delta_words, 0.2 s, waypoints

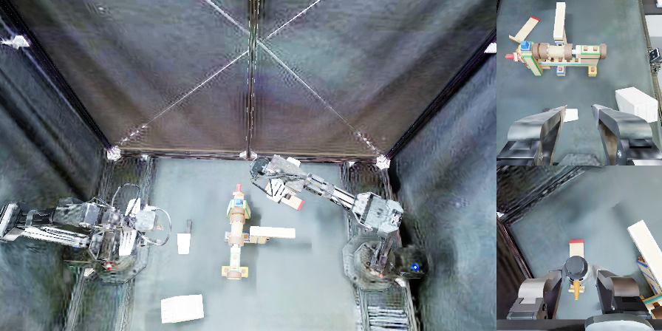R 166 1002 405, 35 94 3, -51 21 -83, 34. L -241 914 229, 59 81 -1, -3 1 -100, 29. Camera 1246, 2 90 44, 100 -2 0

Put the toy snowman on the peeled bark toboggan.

R right 12 down 33 away 53 tipnear 8 cw 2 close 34 L right 0 tipaway 0 open 1
